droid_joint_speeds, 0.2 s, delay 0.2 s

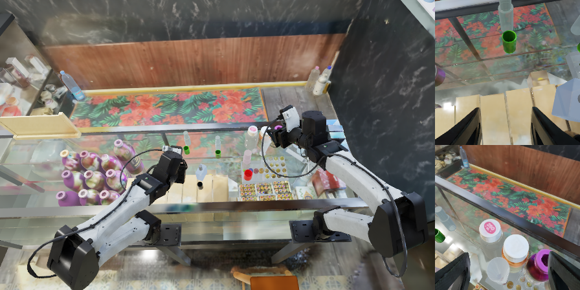R joints 18 65 42 -7 -12 -8, 336 -166 211, 74 46 -49, 53 -85 2, 70. L joints -33 49 26 -26 -18 -17, 235 222 109, 69 -7 -72, -14 -99 -4, 44. Camera -186 48 922, 54 1 -84, -2 -100 -3

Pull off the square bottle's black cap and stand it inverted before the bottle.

[-0.28, -0.15, 0.10, -0.38, -0.10, -0.07, 0.28, 0.50, 0.12, 0.29, -0.04, 0.50, 0.42, 0.54]
